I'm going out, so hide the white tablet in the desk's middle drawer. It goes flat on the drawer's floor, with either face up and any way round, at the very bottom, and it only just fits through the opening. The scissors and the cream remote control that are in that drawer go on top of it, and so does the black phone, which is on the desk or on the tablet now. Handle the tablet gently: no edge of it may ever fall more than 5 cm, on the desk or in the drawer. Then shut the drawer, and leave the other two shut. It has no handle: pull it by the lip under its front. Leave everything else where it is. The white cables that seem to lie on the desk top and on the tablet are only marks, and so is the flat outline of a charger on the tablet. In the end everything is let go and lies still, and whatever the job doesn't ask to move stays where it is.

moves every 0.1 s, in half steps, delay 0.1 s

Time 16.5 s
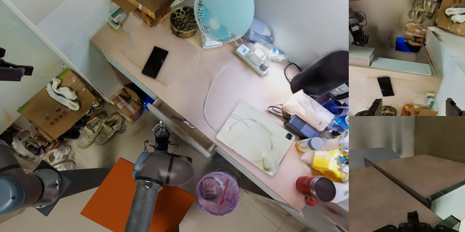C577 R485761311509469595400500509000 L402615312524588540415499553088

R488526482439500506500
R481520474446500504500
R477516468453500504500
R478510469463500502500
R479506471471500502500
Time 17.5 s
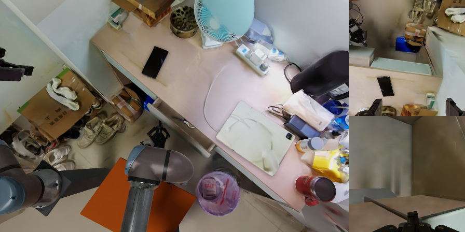C577 R480764305509507599400500509000 L402615312524588540415499553088

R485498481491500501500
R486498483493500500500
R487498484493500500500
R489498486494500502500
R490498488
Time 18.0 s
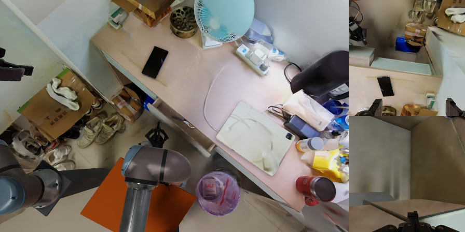C577 R478764302509512599400500509000 L402615312524588540415499553088

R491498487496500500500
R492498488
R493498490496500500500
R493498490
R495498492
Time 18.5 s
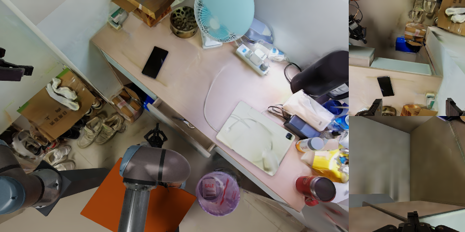C577 R477764300509513599400500509000 L402615312524588540415499553088

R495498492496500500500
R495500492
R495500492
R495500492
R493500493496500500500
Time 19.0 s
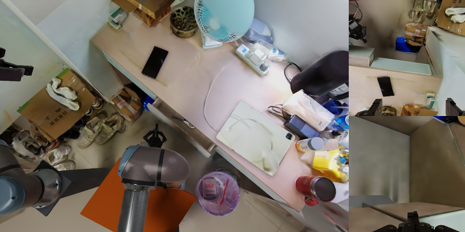C577 R476764299509515598400500509000 L402615312524588540415499553088

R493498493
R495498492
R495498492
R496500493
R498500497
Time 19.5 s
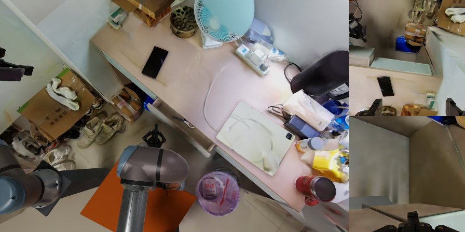C577 R475763298509517598400500509000 L402615312524588540415499553088

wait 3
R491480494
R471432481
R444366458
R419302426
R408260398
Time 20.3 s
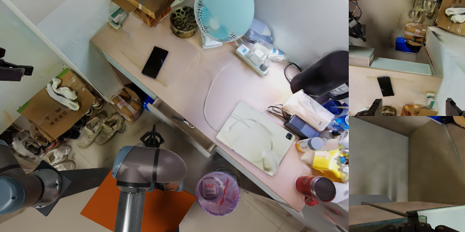C577 R471754295509517598400500509000 L402615312524588540415499553088

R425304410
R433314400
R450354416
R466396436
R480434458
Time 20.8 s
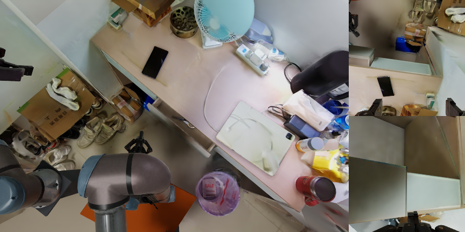C577 R460725282509517598400500509000 L402615312524588540415499553088

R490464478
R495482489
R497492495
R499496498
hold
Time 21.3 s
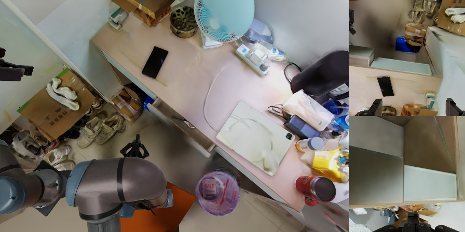C577 R459721279509517598400500509000 L402615312524588540415499553088

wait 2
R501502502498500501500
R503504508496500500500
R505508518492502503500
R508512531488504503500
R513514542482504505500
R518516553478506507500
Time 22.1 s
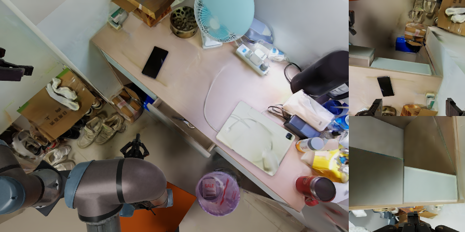C577 R459722281510521597401499510000 L402615312524588540415499553088

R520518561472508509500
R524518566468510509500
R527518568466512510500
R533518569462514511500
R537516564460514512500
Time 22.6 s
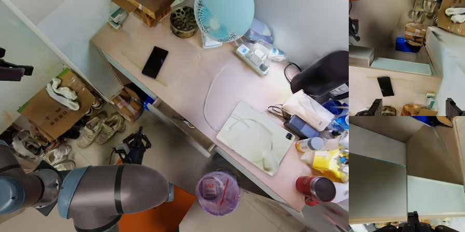C577 R462724290513536592401497515000 L402615312524588540415499553088

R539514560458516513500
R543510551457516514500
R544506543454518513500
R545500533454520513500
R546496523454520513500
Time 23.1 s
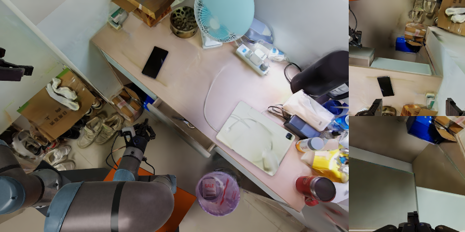C577 R468726298517555582403495523000 L402615312524588540415499553088

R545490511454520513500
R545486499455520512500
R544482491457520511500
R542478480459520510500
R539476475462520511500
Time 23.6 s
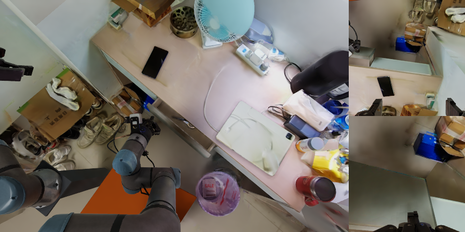C577 R475725299520575563407495535000 L402615312524588540415499553088

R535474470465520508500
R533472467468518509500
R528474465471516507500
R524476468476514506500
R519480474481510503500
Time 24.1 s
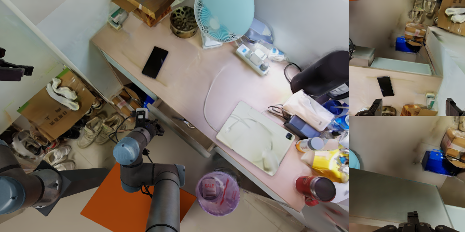C577 R479721295522585548410498544000 L402615312524588540415499553088

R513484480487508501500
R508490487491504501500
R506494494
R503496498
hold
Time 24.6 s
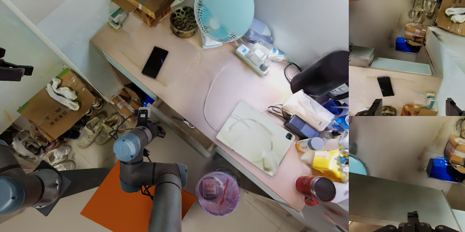C577 R481719292522588541412500547000 L402615312524588540415499553088

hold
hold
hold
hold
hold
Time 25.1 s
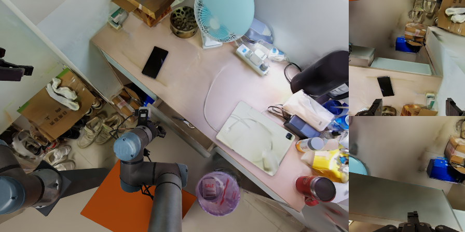C577 R481719292522588541412500547000 L402615312524588540415499553088

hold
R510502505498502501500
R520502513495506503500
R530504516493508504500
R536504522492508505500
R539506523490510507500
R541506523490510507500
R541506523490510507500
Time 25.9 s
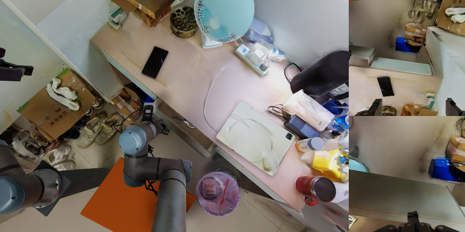C577 R486719295521590537414500551000 L402615312524588540415499553088

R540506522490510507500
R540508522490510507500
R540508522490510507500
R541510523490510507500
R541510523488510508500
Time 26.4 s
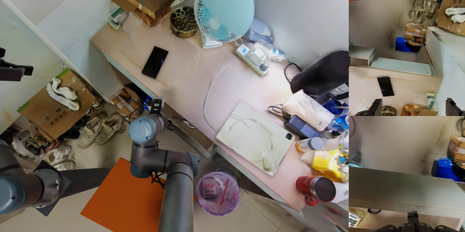C577 R492719299520593532417499555000 L402615312524588540415499553088

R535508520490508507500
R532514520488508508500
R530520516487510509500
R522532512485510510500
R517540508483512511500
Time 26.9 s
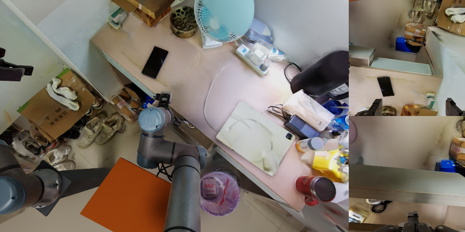C577 R497721302518595525419500559000 L402615312524588540415499553088

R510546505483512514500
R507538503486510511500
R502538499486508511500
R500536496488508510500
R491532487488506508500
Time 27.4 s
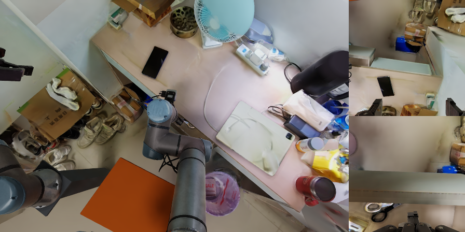C577 R499726303513598517422499563000 L402615312524588540415499553088

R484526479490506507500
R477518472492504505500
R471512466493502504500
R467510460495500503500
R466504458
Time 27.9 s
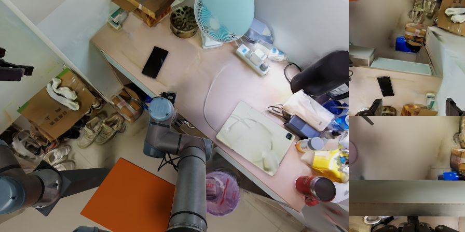C577 R496729300511599512424500565000 L402615312524588540415499553088

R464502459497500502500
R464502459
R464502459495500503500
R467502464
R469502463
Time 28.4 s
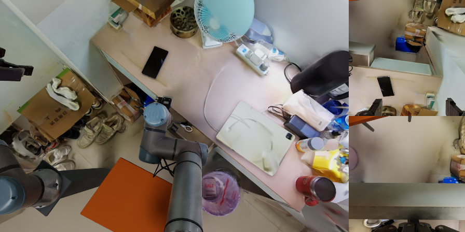C577 R491729294509599511424500565000 L402615312524588540415499553088

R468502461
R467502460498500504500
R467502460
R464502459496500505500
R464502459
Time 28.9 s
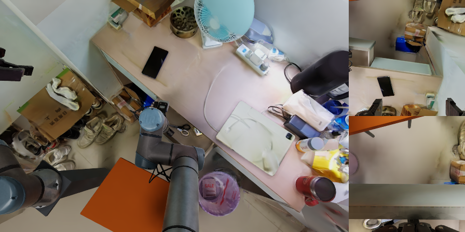C577 R487729289508599510424500565000 L402615312524588540415499553088

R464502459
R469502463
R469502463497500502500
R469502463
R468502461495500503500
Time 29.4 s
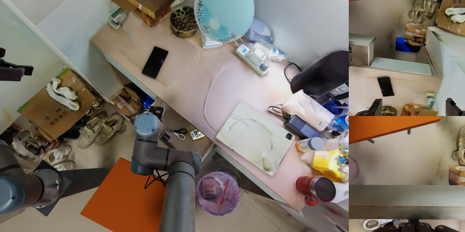C577 R483730284507599508424500565000 L402615312524588540415499553088

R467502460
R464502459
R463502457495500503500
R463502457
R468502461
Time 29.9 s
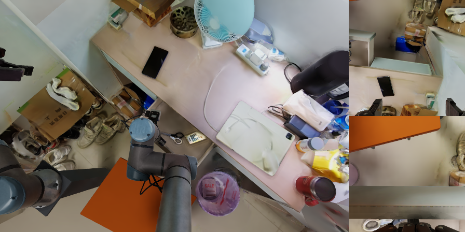C577 R478729278505600506424500565000 L402615312524588540415499553088

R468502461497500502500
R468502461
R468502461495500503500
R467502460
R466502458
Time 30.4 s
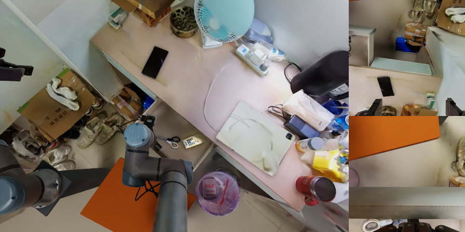C577 R473729273504600505424500565000 L402615312524588540415499553088

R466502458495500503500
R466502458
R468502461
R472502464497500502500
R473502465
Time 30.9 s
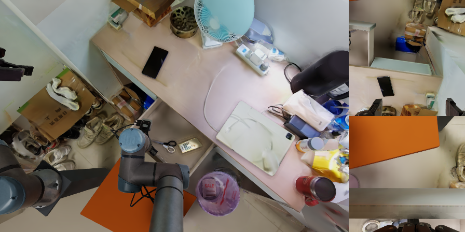C577 R468730267503600503424500565000 L402615312524588540415499553088

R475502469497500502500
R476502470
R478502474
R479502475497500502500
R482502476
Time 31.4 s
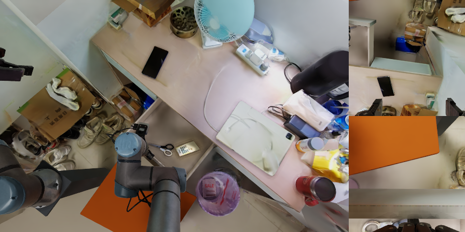C577 R465730263502600502424500565000 L402615312524588540415499553088

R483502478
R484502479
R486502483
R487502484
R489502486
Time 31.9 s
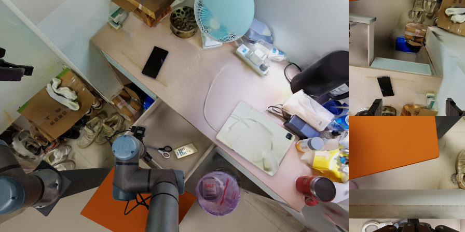C577 R463730261501600501424500565000 L402615312524588540415499553088

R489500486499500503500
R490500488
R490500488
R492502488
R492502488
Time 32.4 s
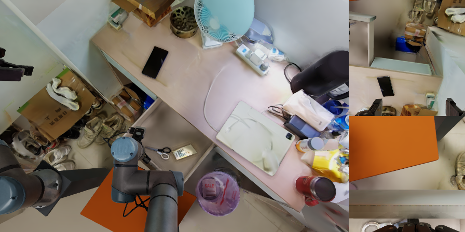C577 R462729259500600501424500565000 L402615312524588540415499553088

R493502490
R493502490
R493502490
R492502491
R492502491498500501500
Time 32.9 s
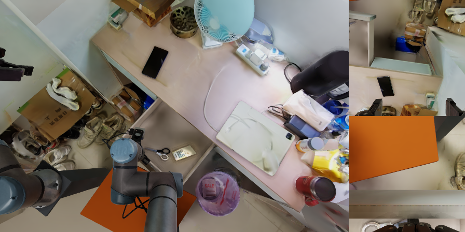C577 R461730258500600501424499565000 L402615312524588540415499553088

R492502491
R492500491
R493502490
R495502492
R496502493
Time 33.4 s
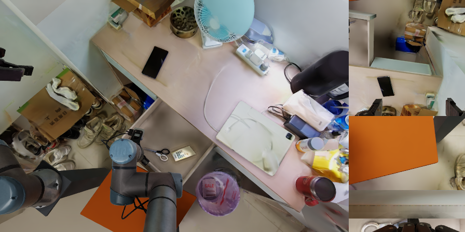C577 R460730258500600501424499565000 L402615312524588540415499553088

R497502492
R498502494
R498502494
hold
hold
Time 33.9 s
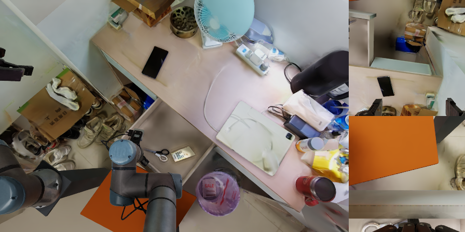C577 R460730257500600500424499565000 L402615312524588540415499553088

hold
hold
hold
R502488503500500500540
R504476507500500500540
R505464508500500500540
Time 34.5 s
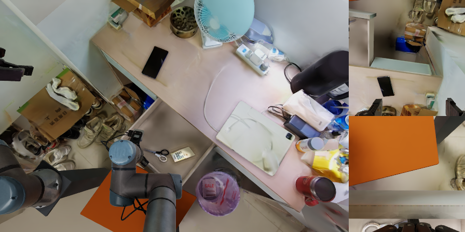C577 R460729257500600500424500565000 L402615312524588540415499553088

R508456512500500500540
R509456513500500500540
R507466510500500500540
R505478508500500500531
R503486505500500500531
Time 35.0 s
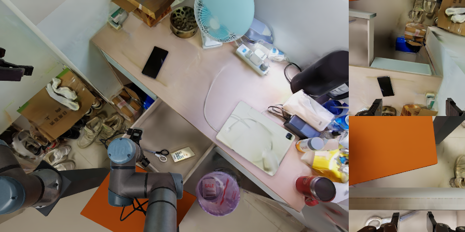C577 R461724258500600500424500565054 L402615312524588540415499553088

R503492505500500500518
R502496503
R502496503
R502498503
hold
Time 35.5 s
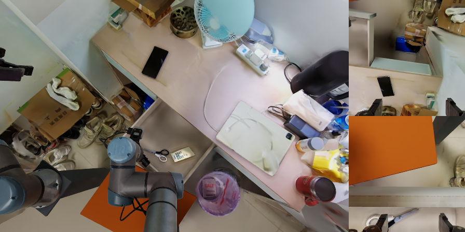C577 R461723258500600500424500565072 L402615312524588540415499553088

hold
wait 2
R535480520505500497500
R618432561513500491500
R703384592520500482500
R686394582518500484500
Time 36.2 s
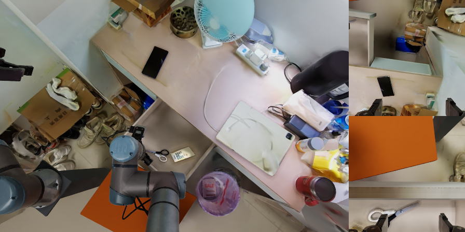C577 R466720261501600502424499565072 L402615312524588540415499553088

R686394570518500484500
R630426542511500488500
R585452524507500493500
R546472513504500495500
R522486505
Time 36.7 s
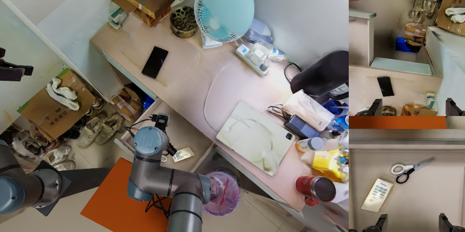C577 R490706271508599510424500565072 L402615312524588540415499553088

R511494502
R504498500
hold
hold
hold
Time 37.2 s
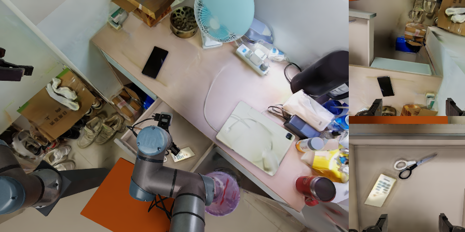C577 R492705271509599511424500565072 L402615312524588540415499553088

hold
R497500499500496500500
R497498499498486501500
R497492499497472499500
R498486501494456499500
R500480500494442499500
R501474502493430497500
R501470502493422497500
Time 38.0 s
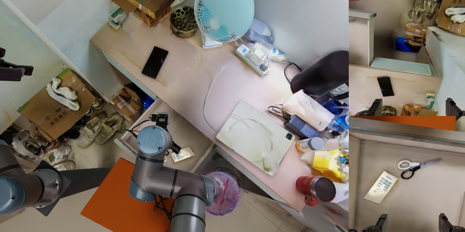C577 R492704271508599510414501552072 L402615312524588540415499553088

R501470502493418497500
R501470502494418499500
R501472502494424499500
R500474500497436499500
R500480500497452499500
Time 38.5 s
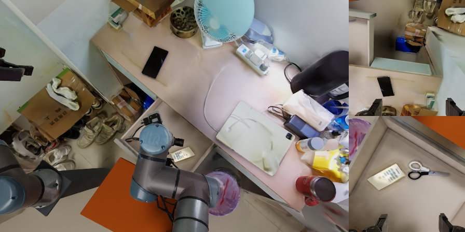C577 R492700271504599510400504509072 L402615312524588540415499553088

R500486500498468501500
R501492502500482500500
R501494502500490500500
R501496502
hold
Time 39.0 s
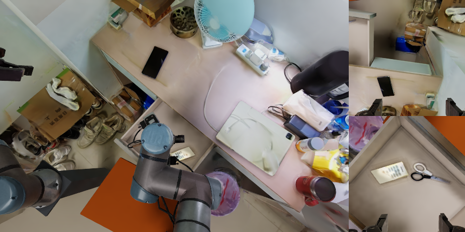C577 R491698271503599510400504496072 L402615312524588540415499553088

hold
hold
R500502500
R500510500499494498500
R499524498497484499500
R498540497496472498500
